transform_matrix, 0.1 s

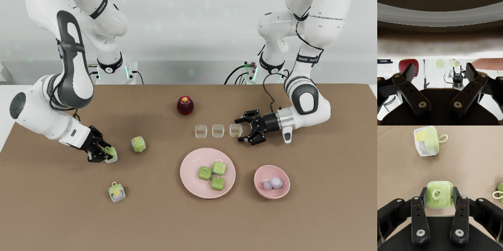R 555 -323 59, -11 47 -88, 97 25 1, 45. L 438 164 20, 0 -92 -39, 100 -1 1, 88. Camera 1042 -65 880, -59 3 -81, 3 100 2
right matrix: -0.223 0.968 -0.113 0.555 0.848 0.250 0.467 -0.323 0.480 0.008 -0.877 0.059; gripper: 0.045
left matrix: 0.008 1.000 -0.002 0.438 0.386 -0.005 -0.923 0.164 -0.923 0.006 -0.386 0.020; gripper: 0.088

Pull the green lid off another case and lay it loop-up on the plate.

right matrix: -0.197 0.975 -0.099 0.549 0.859 0.221 0.461 -0.313 0.472 0.006 -0.882 0.102; gripper: 0.020
left matrix: 0.003 1.000 -0.002 0.436 0.391 -0.003 -0.920 0.168 -0.920 0.002 -0.391 0.037
